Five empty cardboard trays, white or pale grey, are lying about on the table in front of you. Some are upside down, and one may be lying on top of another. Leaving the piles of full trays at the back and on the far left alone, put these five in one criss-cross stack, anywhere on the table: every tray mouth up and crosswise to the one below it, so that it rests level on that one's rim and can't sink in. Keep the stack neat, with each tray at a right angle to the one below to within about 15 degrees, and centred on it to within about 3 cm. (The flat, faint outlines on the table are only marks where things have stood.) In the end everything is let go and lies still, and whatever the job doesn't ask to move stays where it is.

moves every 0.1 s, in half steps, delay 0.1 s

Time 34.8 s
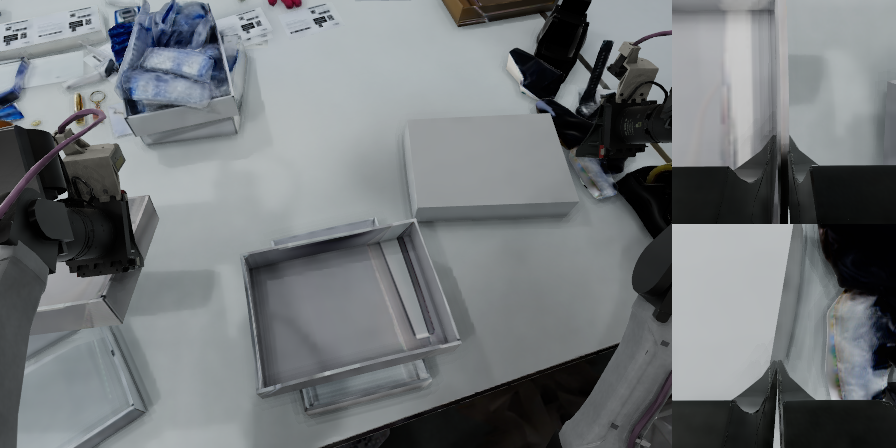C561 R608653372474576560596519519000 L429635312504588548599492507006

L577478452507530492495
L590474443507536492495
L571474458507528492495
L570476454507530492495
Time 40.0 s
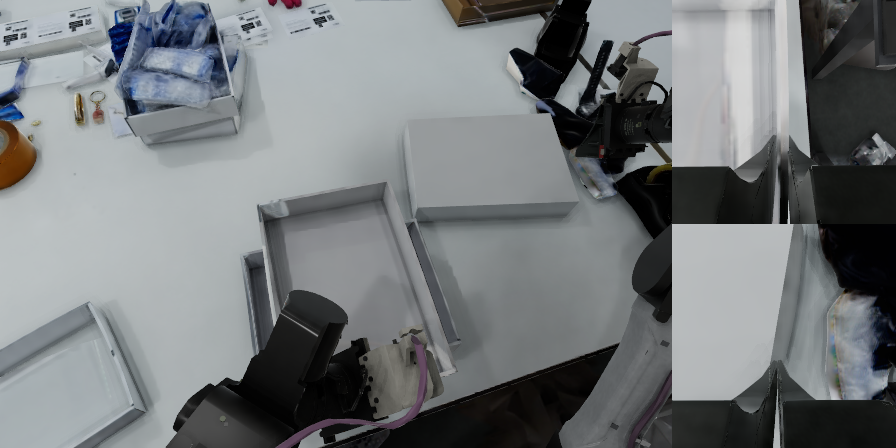C561 R608653372474576560596519519000 L509641267571569516523500403006

L501500492
L501496496
L501496496
L501496498
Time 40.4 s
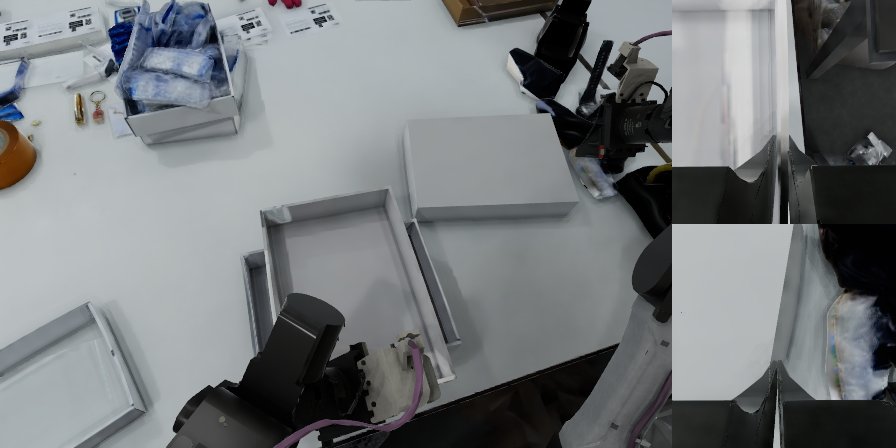C561 R608653372474576560596519519000 L509642266571569514521498402006

hold
hold
hold
hold
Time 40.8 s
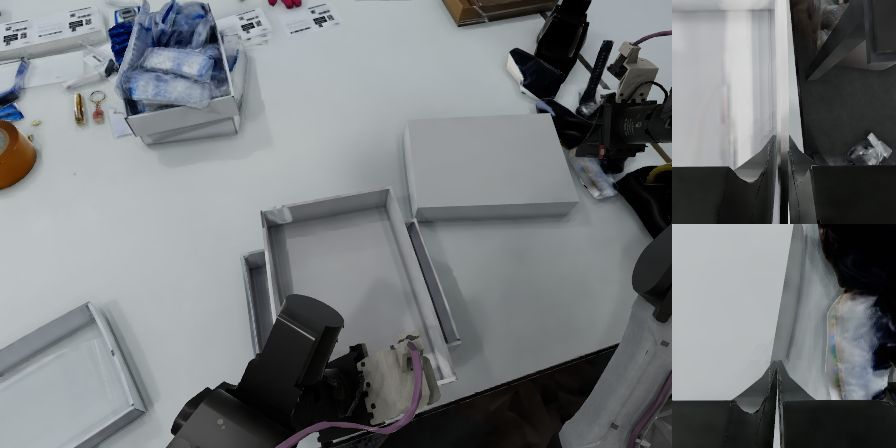C561 R608653372474576560596519519000 L509642266572568514521498402006

hold
R504524501 L499500502500498500525
R508546501500502500500 L499500502500498500525
R507562498 L501470503500498500518
R502572488492502504500 L501444504503498499500
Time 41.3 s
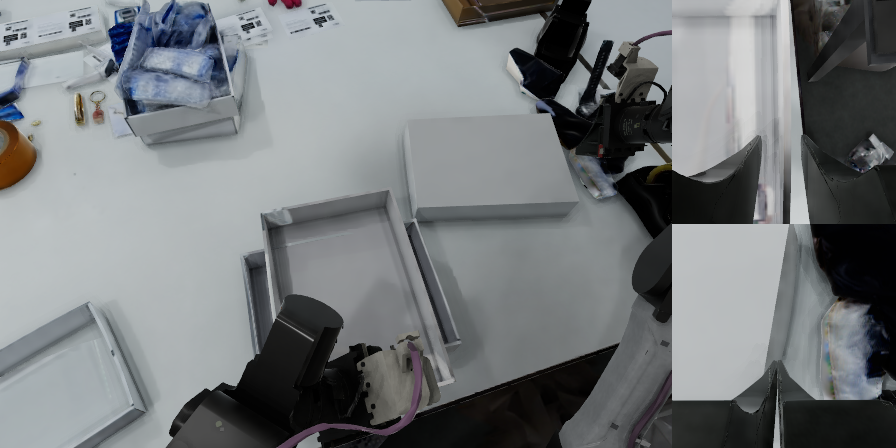C561 R609655374475575562597517519000 L509641266572568514521499402030

R504568489494502504500 L503414509506498496500
R505560491 L507392517508498494500
R504556489 L506390515
R502544488 L506420513
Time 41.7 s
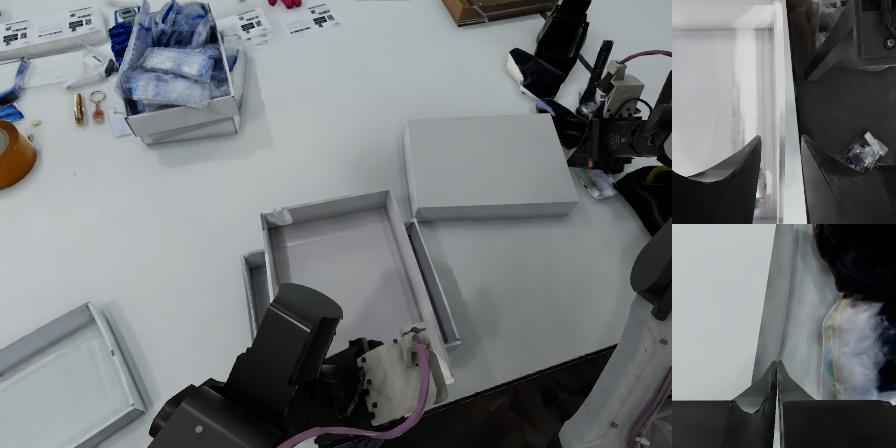C561 R609663374474575561597518519000 L509631265572568514521498402030

R502538488 L493446540499490496500
R503532490 L480466561489482494500
R503530490 L479472565490480492500
R487528489 L482480568489482490500
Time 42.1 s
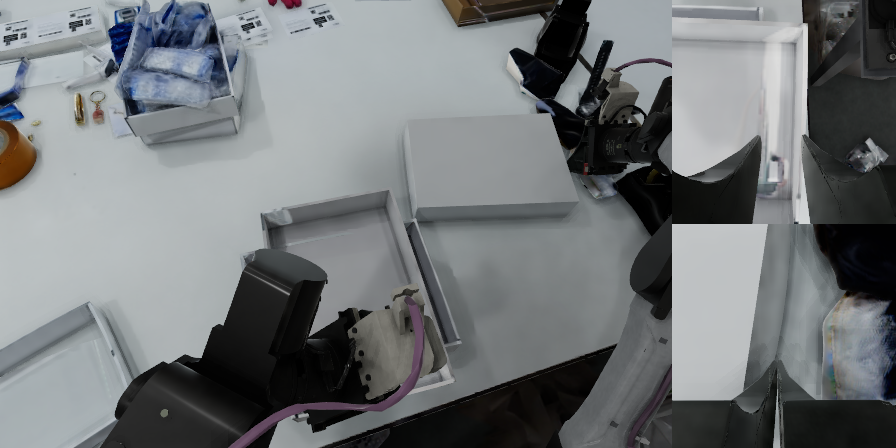C561 R609666374474575561597518519000 L506622271572567519527499404030

R472524489 L481484572490482486500
R459518489495502503500 L477488583490478486500
R465502493 L484490566492482487500
R454490498 L484488568492482487500
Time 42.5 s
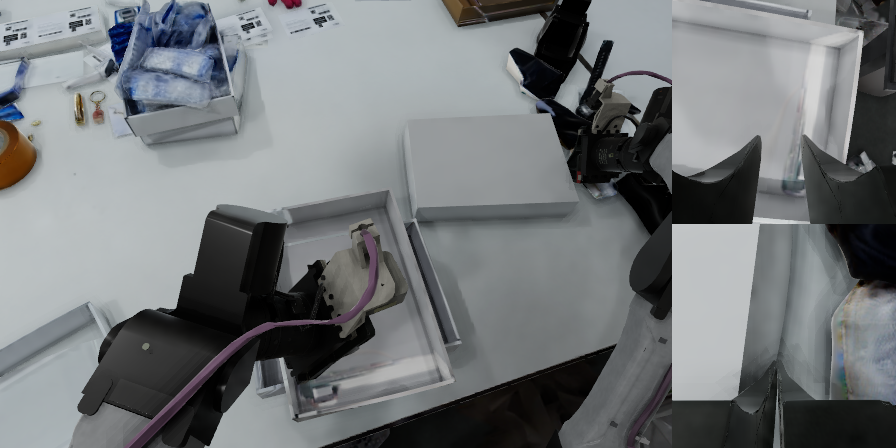C561 R607671372473575560596520518000 L502621283573564525538493408030

R445490495 L479488575490480484500
R439490495 L473490588489478484500
R451490495 L481494563489484488500
R454490493 L483492564490482486500
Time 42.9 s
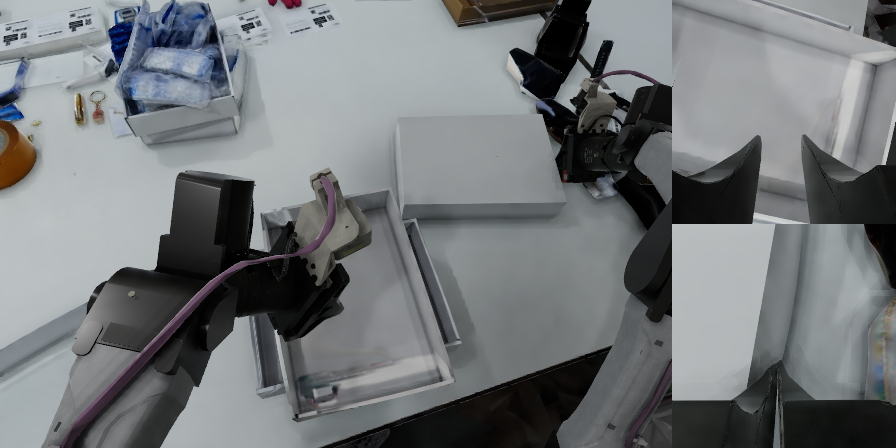C561 R601671373473575560596520518000 L497621294573561530547487413030

R454490491 L480488573492480485500
R446490491 L471490589489476484500
R452490493 L478498567487482487500
R450490492 L479500565487482487470
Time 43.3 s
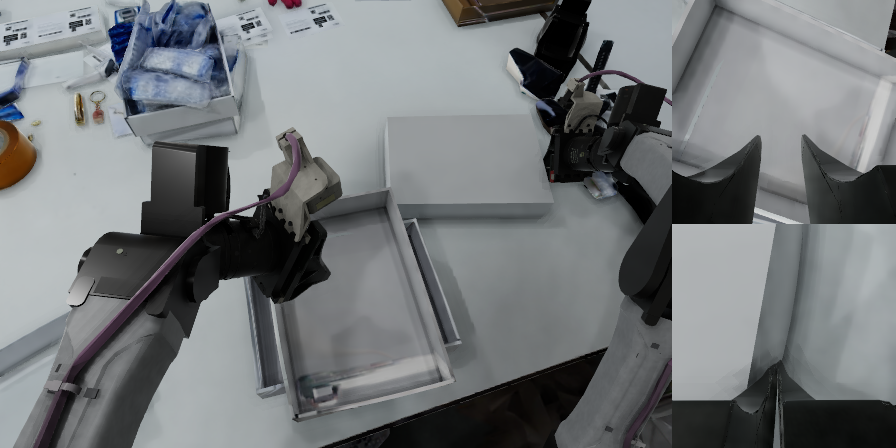C561 R595671373473575560596519518000 L492621305573558536555482419030

R450490492 L476498572490480486470
R444490490 L469498589489476484488
R454490491 L477502564487482487500
R454490491 L478504562487480487500
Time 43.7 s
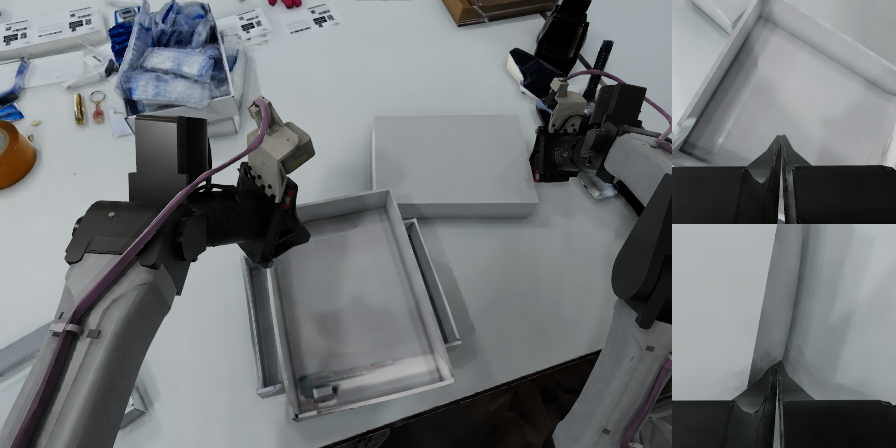C561 R588671373473576560596519518000 L488621315572556541562475426000

R454490493 L476500572488478486500
R446490491 L467500588489474484500
R454490491 L474508565487480487500
R453490491 L475510563485480487500
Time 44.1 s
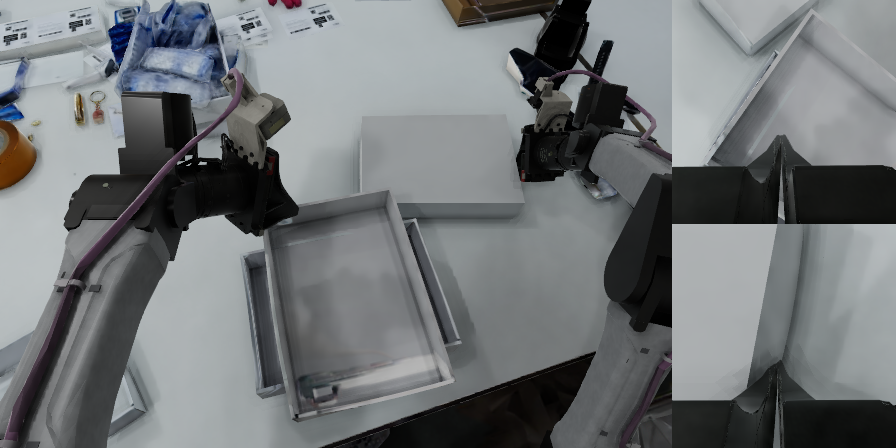C561 R582671373473576560596519518000 L484622326570554547568469434000

R454490491 L474506573487478487500
R449490489 L463506587486474485500
R457490490 L471512564487478489500
R455490489 L470514566487478489500
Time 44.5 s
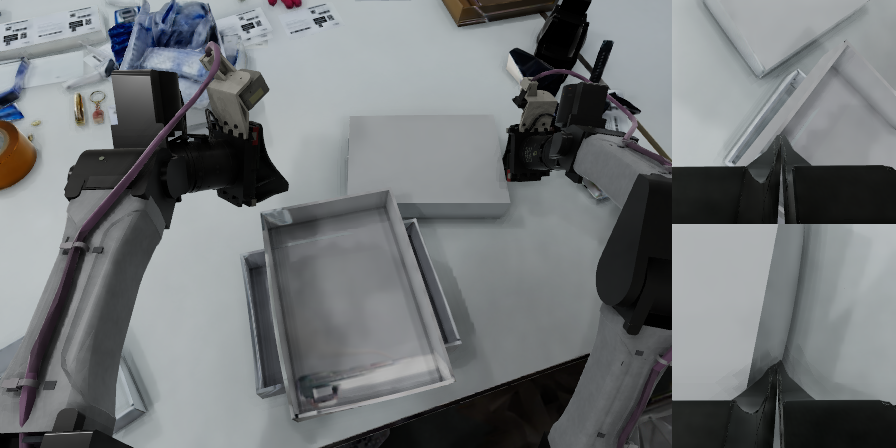C561 R576671374473576559596519518000 L479622336568553551573462443000

R454490491 L469510576487476487500
R446490491 L460512590485472487500
R440490489 L454530588482468486500
R440490489 L454540588479468487500
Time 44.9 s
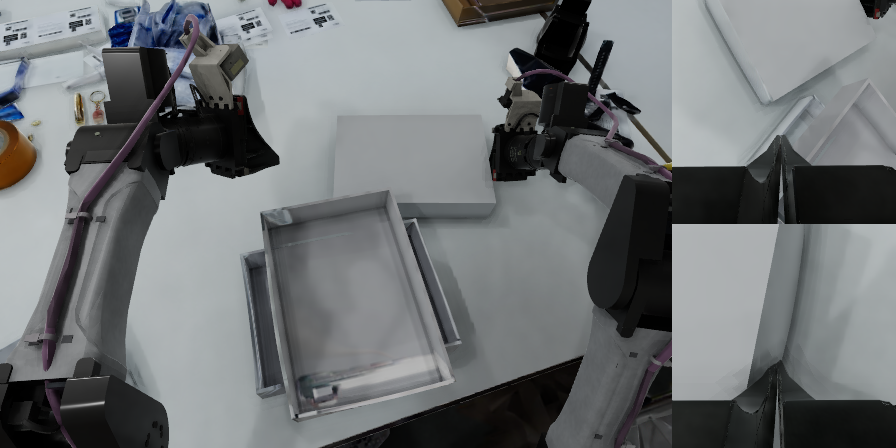C561 R570671374474576559596519518000 L475622348566550556575455452000

R445490488 L455542586479468487500
R461490489 L467534563484474491500
R461490489 L469554549486474491500
R457490490 L472568546485472489500
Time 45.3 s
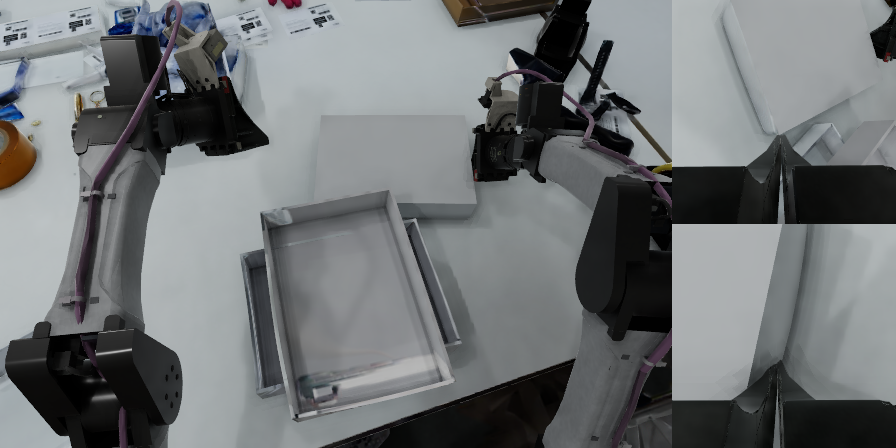C561 R562671374473576559596519519000 L470626359562550561577448464000

R451490490 L472584548483470488500
R458490488 L473598531477474488500
R464490488 L477610518475478492500
R472490489 L482600511479482493500
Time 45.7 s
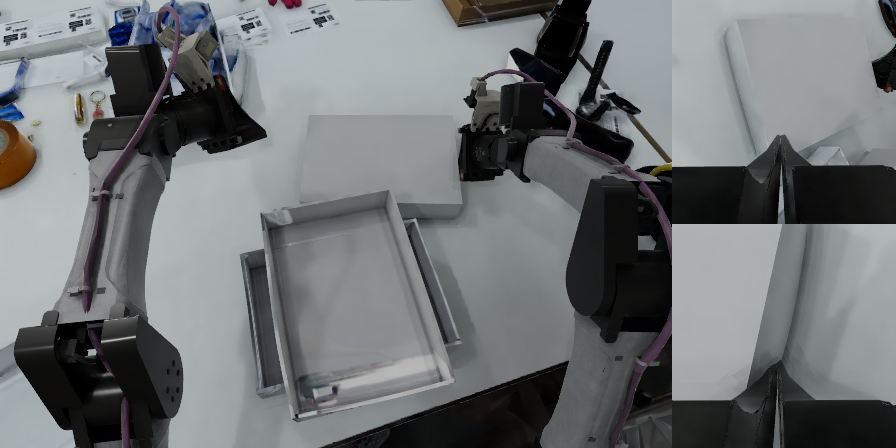C561 R556671374473576559596519519000 L468630365558547567578444472000

R474490489 L485588506482484496500
R472490489 L486574504486486498500
R474490489 L488562504488488498500
R478490489 L489550503490490499500
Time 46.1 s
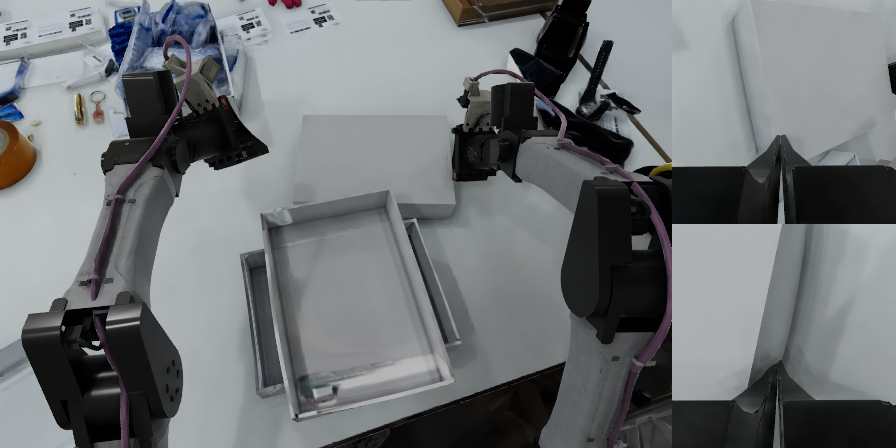C561 R553671374474577559597519518000 L468641366556549567578441479000

R482490490 L488542504492490499500
R484490491 L489544503492490499500
R482490490 L489542503492490499500
R482490490 L489540501492490499500
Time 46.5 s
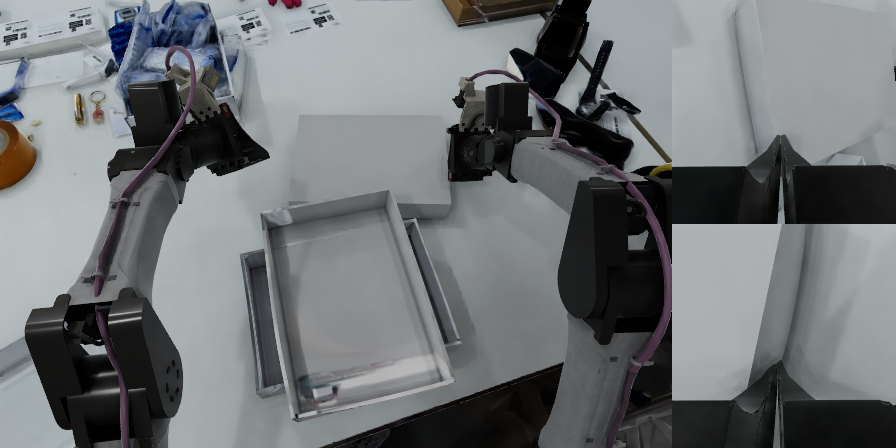C561 R551671374474577559597519518000 L467644366555549567577440481000

R484490491 L491532503494492500500
R489490490 L491524503494492500500
R490490491 L491518503496494501500
R492490491 L491518503496494501500
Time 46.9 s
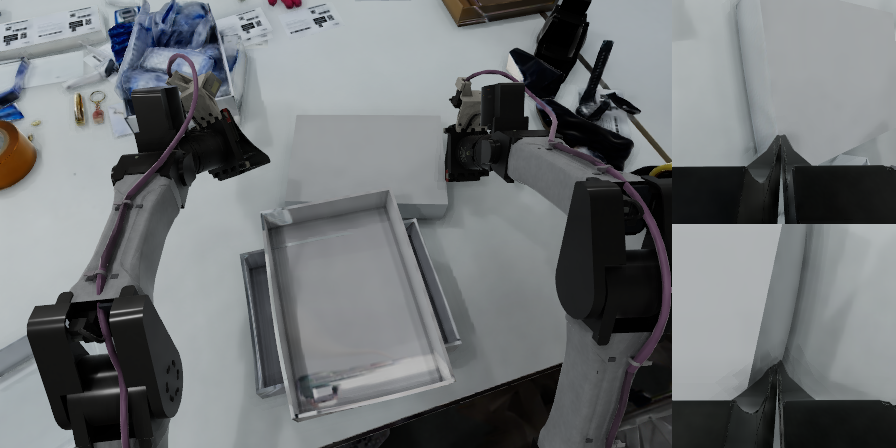C561 R550671374474577559597519518000 L467647366555550567577439482000

R492490491 L491518503496494501500
R494490492 L491518503496494501500
R497490495 L491518501496494501500
R500490500 L493518502496496501500
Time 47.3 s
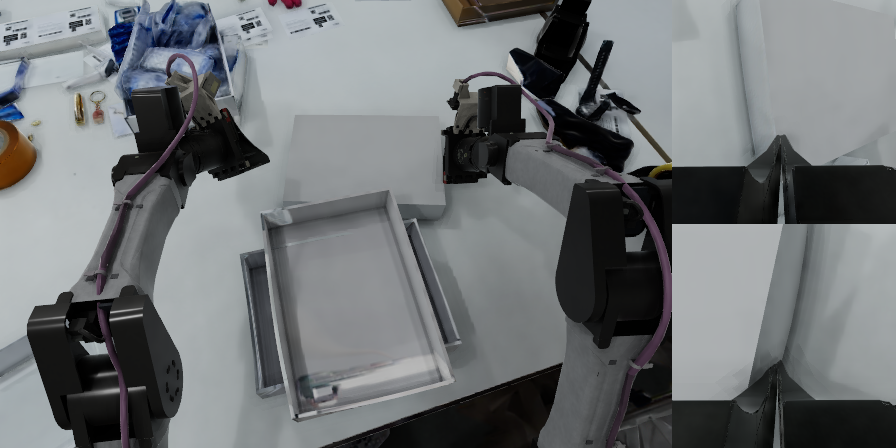C561 R549671372475577559597518517000 L467647366554550568578439484000

R501490503 L496514501
R503490503 L496510501
R503490503 L497510501
R503490503 L498510499
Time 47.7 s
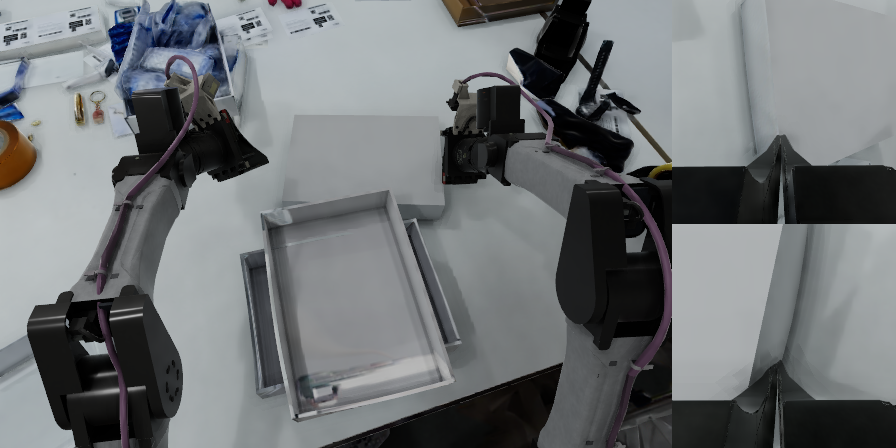C561 R549671372475577559597518517000 L466648366553551568578439485000

R503494503 L500510500
R503498503 L502506501
hold
hold
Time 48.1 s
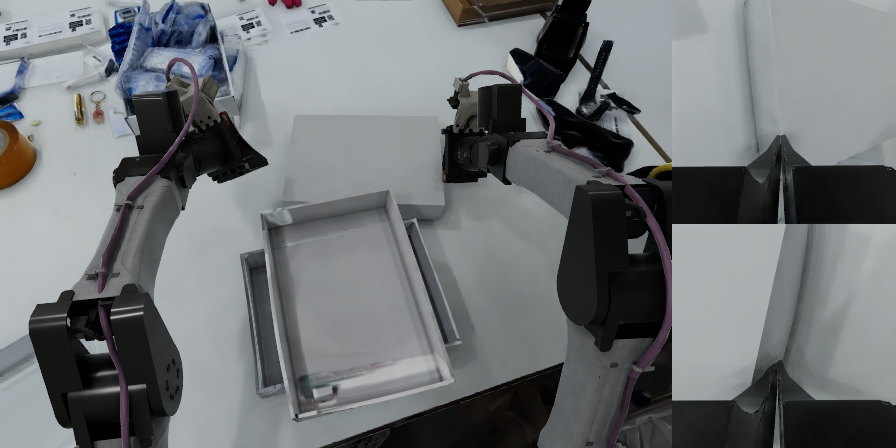C561 R549670372475576559597518517000 L466649366552551568578439486000

L502496501
L502494501
L502494501
L502494501
L501494503
L501494503
L501494503
L501494503
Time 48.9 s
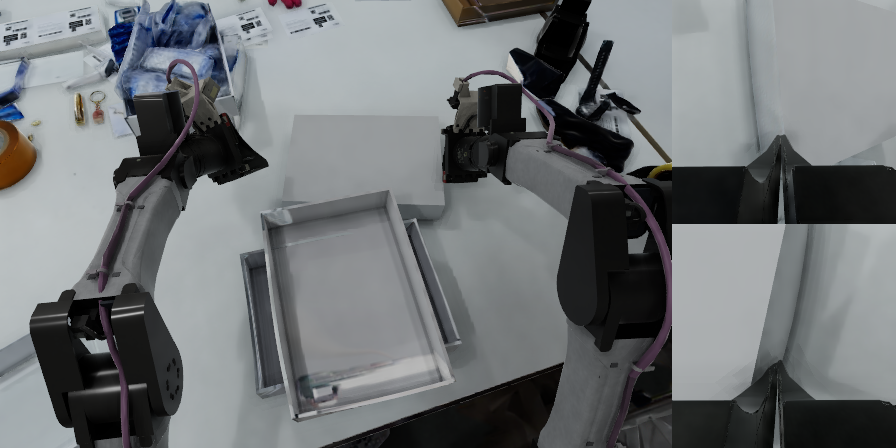C561 R549670372475577559597518517000 L466650366552552568578439486000

L501494503
L499494502
L501496503
L500498500
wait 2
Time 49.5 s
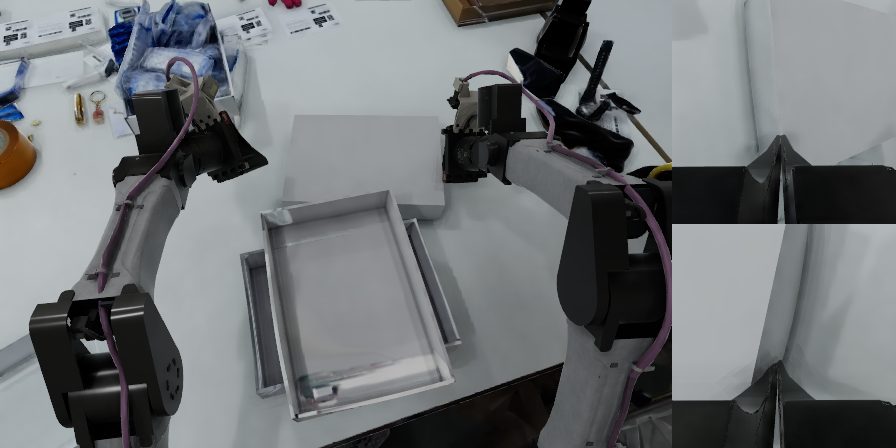C561 R549670372475577559597518517000 L466649366552551568578439486000

hold
R513490498513502511500 L511520497
R525480495524502523500 L521538494
R529480470527500532500 L524560491498502499500
R530482453525500538500 L520580483492502499500
R509488440524498542500 L519578487492502499500
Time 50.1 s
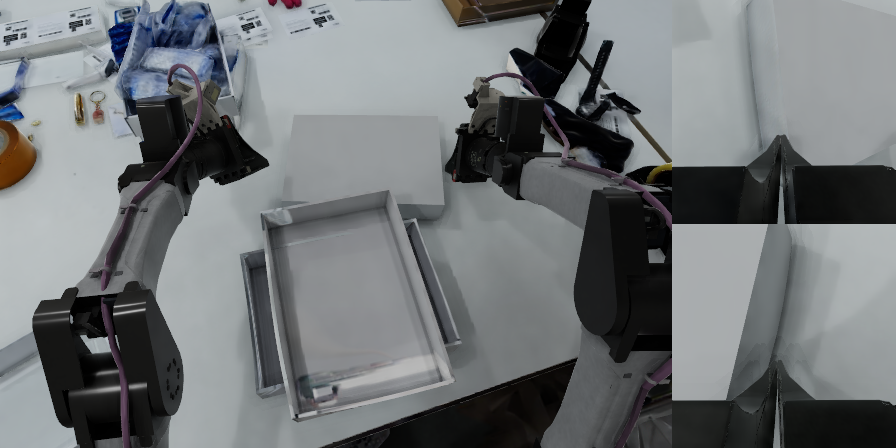C561 R553666374471562573595523519000 L466652367552549570578440484000

R489496431524494544500 L515582486492502499500
R476504425521492545500 L513578485492502499500
R477510423517492545500 L512568483492502499500
R481514437505494535500 L513550485492502499500
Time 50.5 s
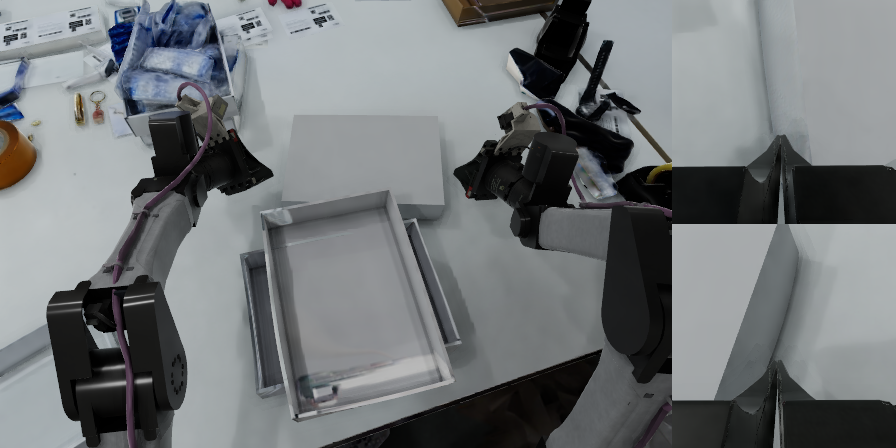C561 R555662368462536585590534526000 L467660367553550569578440484000

R483524448504494533500 L513540487494502500500
R487528458509496530500 L513536487
R491548457505496531500 L513536487
R487574456486496525500 L517536487
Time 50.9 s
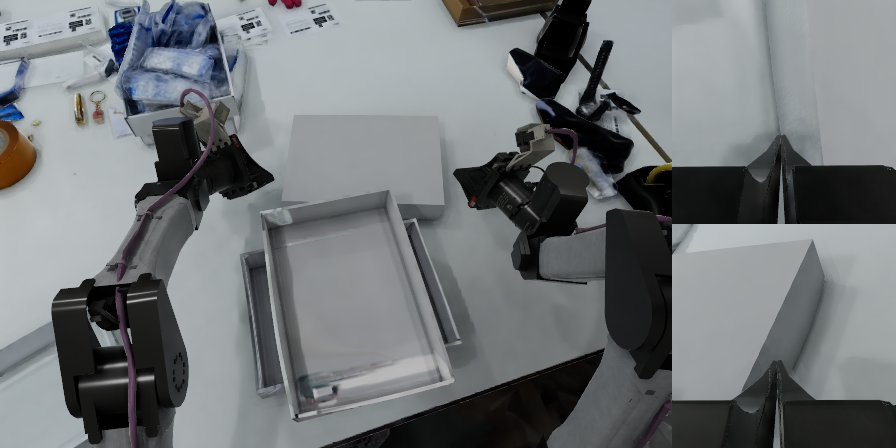C561 R553657365457515589585541534000 L467662367553550569578440484000

R480566464479496518500 L524536485494502500500
R476542475486496510500 L530534485494502500500
R475534479489496507500 L533532483494500500500
R473538479488496504500 L532528485494500500500
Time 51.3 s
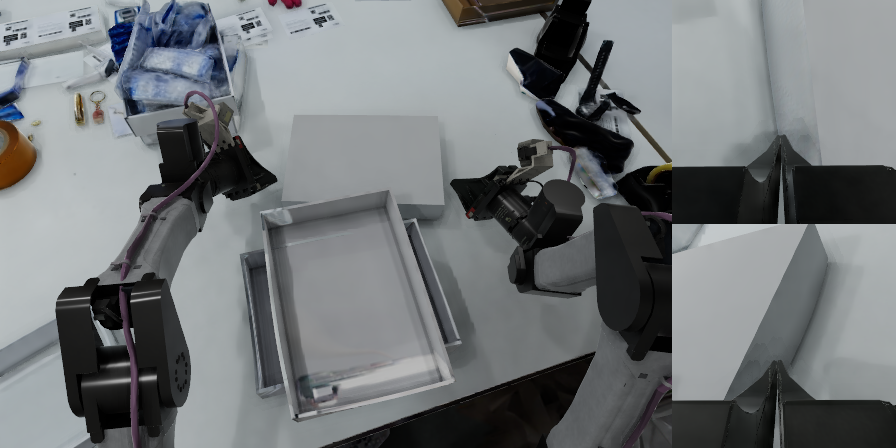C561 R553661363456513589581547534000 L469664367553549569578440483000

R476540477488498504500 L521526486492500499500
R484540478488498504500 L514520488
R492542480486500504500 L508518488
R494542479486500504500 L508518488
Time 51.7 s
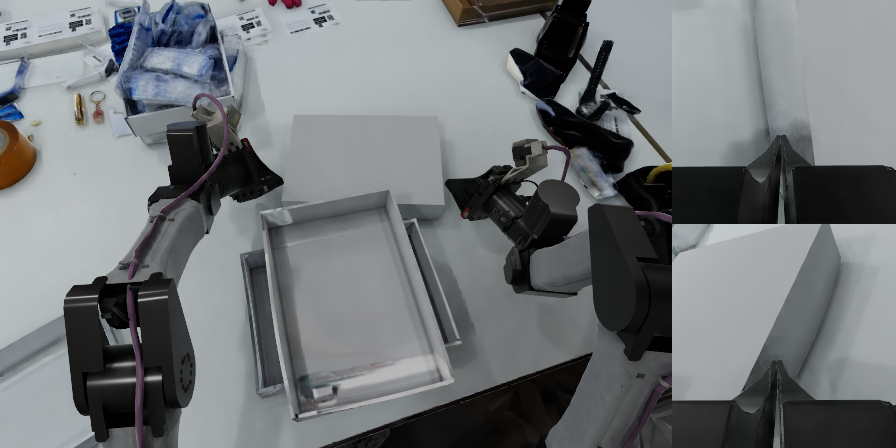C561 R550661362454513588580548535000 L471665367554550568578439483000

R494542481487500502500 L508518490
R494542481487500502500 L508520488
R495536484489500503500 L508518490
R496522488493500502500 L507514492
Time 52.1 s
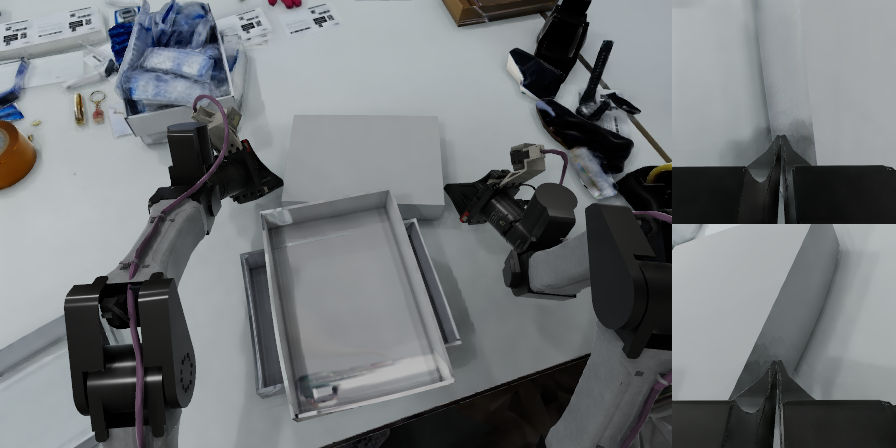C561 R550664361454515587580549534000 L472666366553551568578439484000

R496510494 L505504497
R498502499 L501504496
R500500500 L500500500
hold
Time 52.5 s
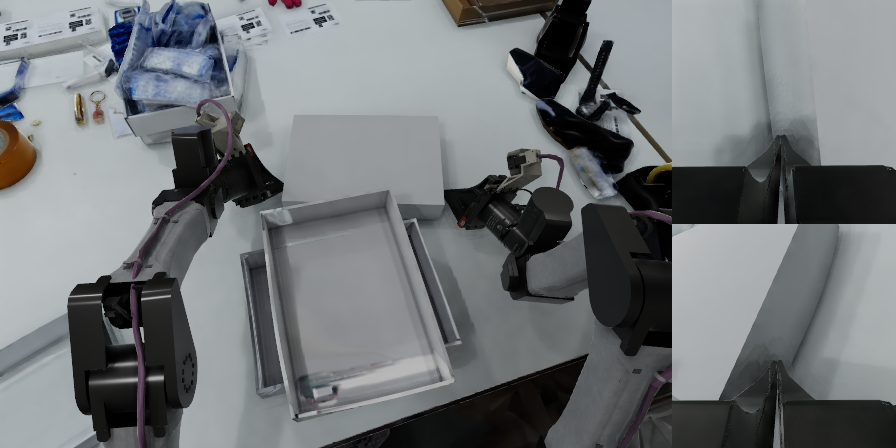C561 R549666360454517587580551532000 L472667365553552567578439485000

L499494502
L499494502
L499494502
L499496502
L499496502
L499496502
L499496502
L499496502
L499496502
L499496502
L499496502
hold
L499496502
hold
R478500495499494502500 L527494494501504496500
R457500490499488504500 L552492488500510494500
R451498488499486504500 L561496480497512491500
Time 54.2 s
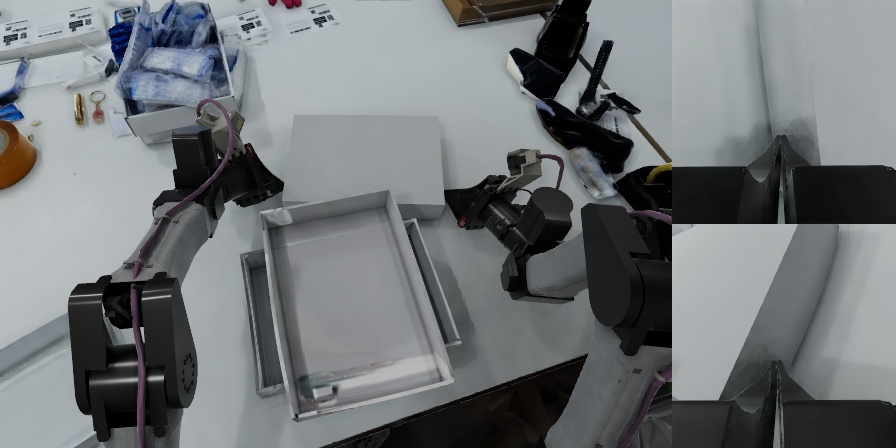C561 R549666360454517587580551532000 L473667366553551568578439485000

R445498482498480506500 L568496474493516489500
R443450494496478507500 L572456473504518487500
R441402506494474506500 L576416472515518486500
R441370514487474508500 L576396472526520485500
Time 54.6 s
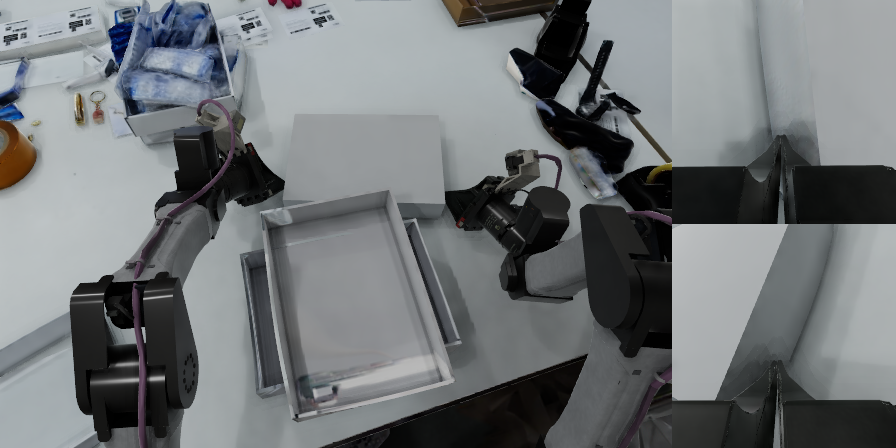C561 R549667360456523587580553527000 L473667366552550569578440484000

R441366519504474508500 L575400476521520486500
R442362517501474509500 L576398474525522487500
R441378508484474510500 L576404472530524487500
R441368508478476510500 L577402471534524486500
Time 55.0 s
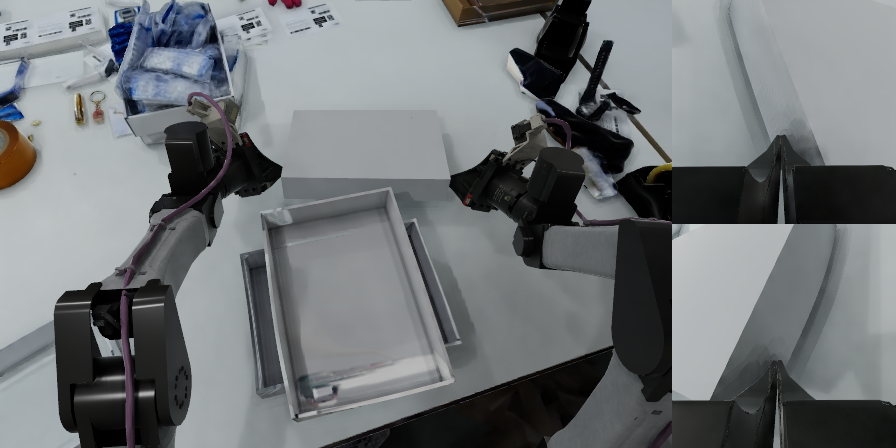C561 R549658362455537582579558517000 L473656368552538577578443475000

R441368514499476508500 L576422468521524486500
R442380517499476510500 L576422466521526488500
R440404510482476511500 L576416466527526488500
R439400512473476512500 L574404466535526490500
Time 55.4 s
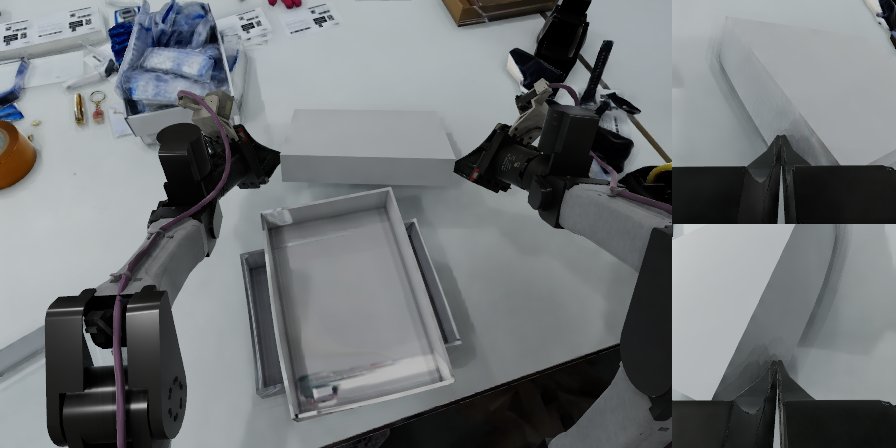C561 R550650363455551573579561505000 L473647369552523582578448466000

R439392520472478514500 L574396466535528490500
R438394522472478516500 L576396468537528491500
R437394519470480515500 L574398466537528491500
R437392519472480516500 L574416467534528492500
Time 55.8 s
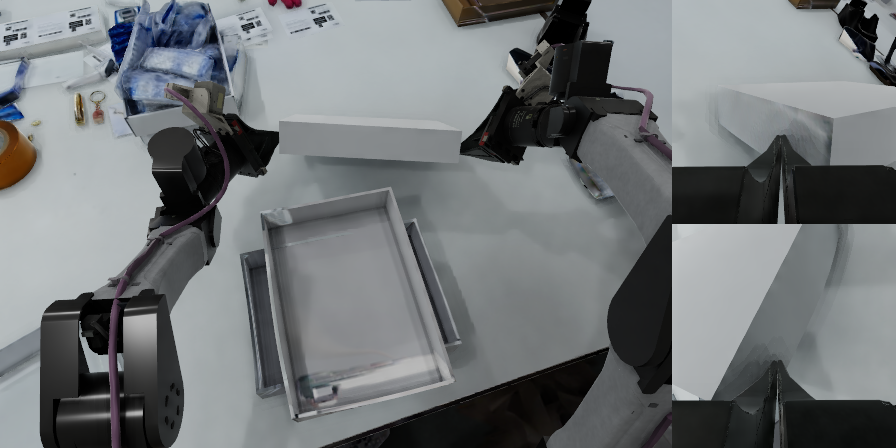C561 R550639365454569556578562488000 L473634370552502585578457454000

R437392519475482517500 L574432472532528494500
R436416517492482518500 L573456471518528495500
R435440512507482517500 L573488471503528497500
R434456497507482517500 L572502473494528498500
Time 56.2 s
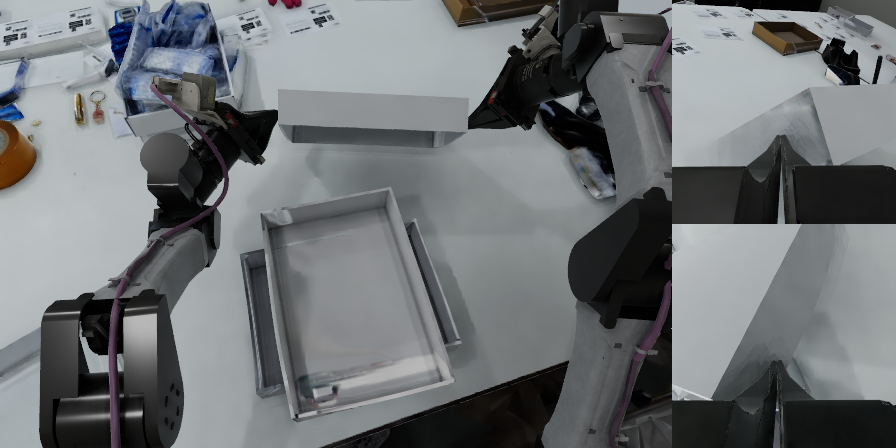C561 R550630369454577544577559477000 L474623370552485584577466446000

R432458490506482519500 L572502473496526499500
R432462488506482519500 L570502472496526499500
R432462488505482518500 L572502473496526499500
R432464488505482518500 L572502473496526499500
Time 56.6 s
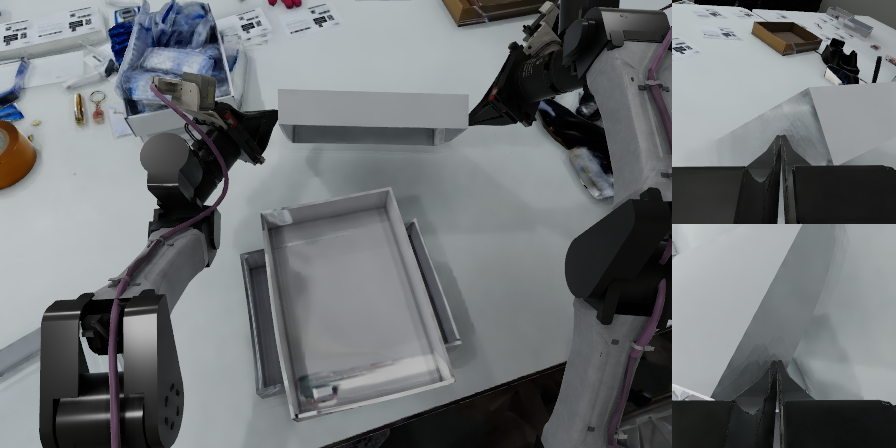C561 R551629370454577544577559477000 L474623370552485584577466446000

R434464489505482518500 L570502472496526499500
R435468487505482518500 L570502472496526499500
R435468487505482518500 L568502472496526499500
R442430485520480517500 L559452475494522500500
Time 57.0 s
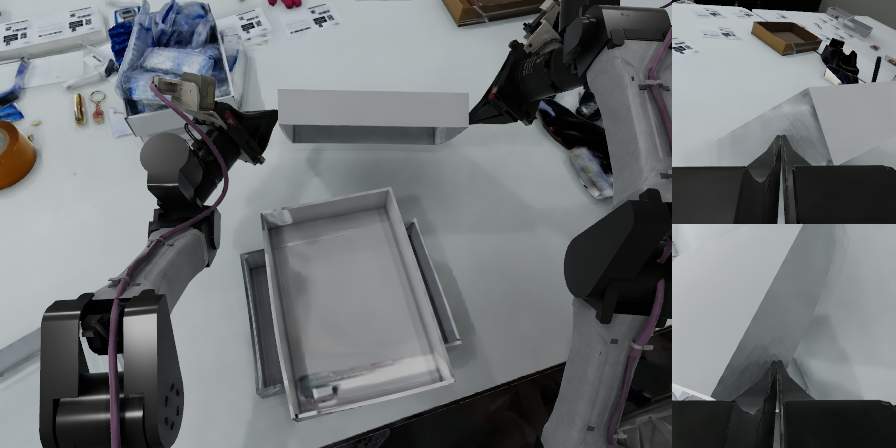C561 R551629370455577544578559477000 L474623370552485584577465446000

R449390483533480515500 L547406478491516503500
R446344478546476513500 L549356474491514503500
R445352474542478514500 L549330474511514504500
R445380474531478514500 L548342476525514502500
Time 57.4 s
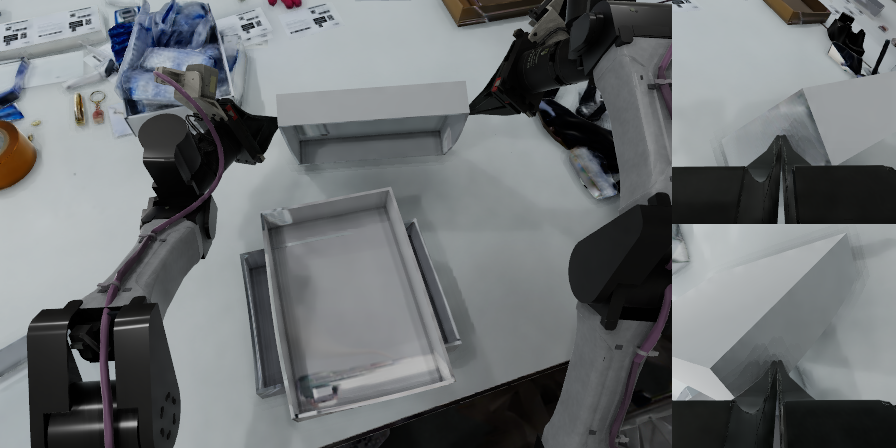C561 R550622371455573552578560485000 L474624370552500585577456454000

R447374474534476513500 L549358472510514501500
R447368474537476514500 L549376472489512501500
R446342472548474514500 L550350468487512502500
R447360468540474513500 L552346469506512502500
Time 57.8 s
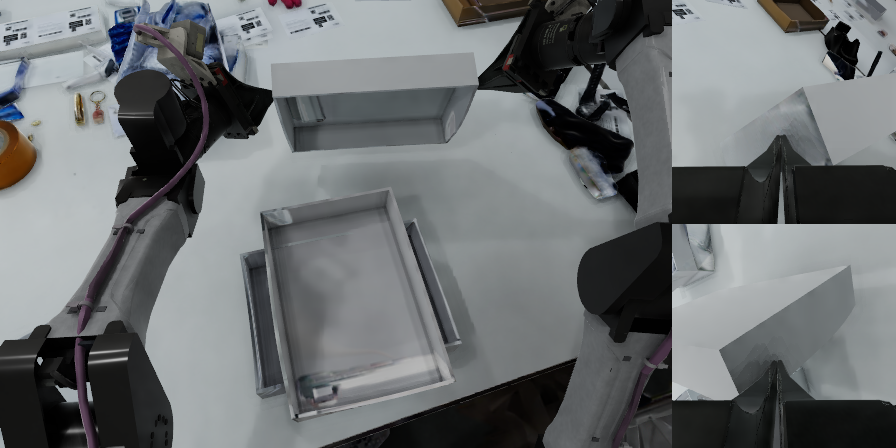C561 R550610372454565561579561495000 L473612370550508586578452459000

R449386462527476513500 L552360469521514501500
R451396463529476514500 L555398474506514500500
R452396461531474514500 L556430483484514499500
R449362437537472514500 L555408467480514498500
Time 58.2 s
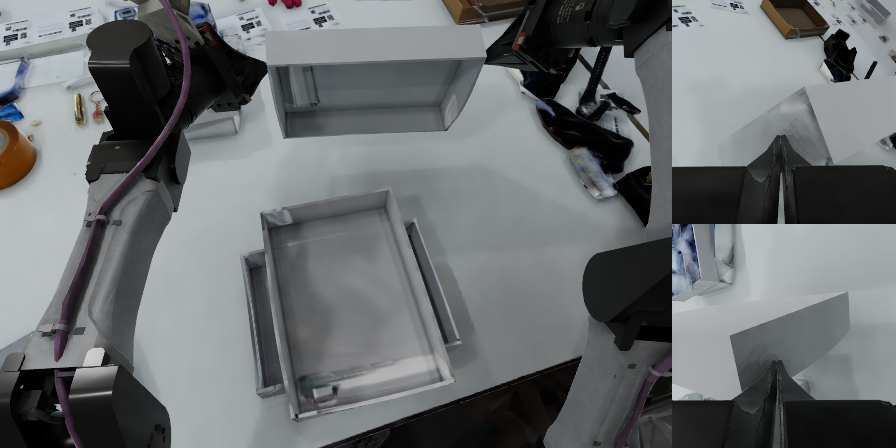C561 R549600373453556568580560506000 L473598369548512587579451463000

R448376433529472514500 L554426471492516498500
R447358417532472513500 L554426459490514497500
R446390409519470513500 L552450439482514496500
R445416398508470513500 L553450423485514495500
